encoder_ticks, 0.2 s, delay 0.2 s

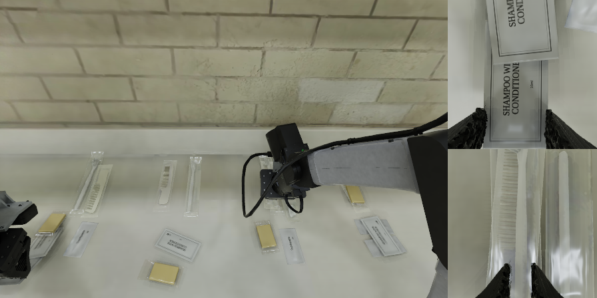R joints 17 107 60 -15 7 16, 408 -126 18, 48 1 -88, -1 -100 -2, 17. L joints 40 89 58 -61 0 38, 190 391 67, -1 -2 -100, 3 -100 2, 45. Camera 3 33 548, 73 -4 -69, -3 -100 3
2245,3266,2730,1876,2131,2231,17,2504,3058,2712,1355,2050,2482,45

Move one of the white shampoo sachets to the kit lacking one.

2244,3199,2809,1733,2132,2229,2,2480,3070,2843,1157,1994,2445,39
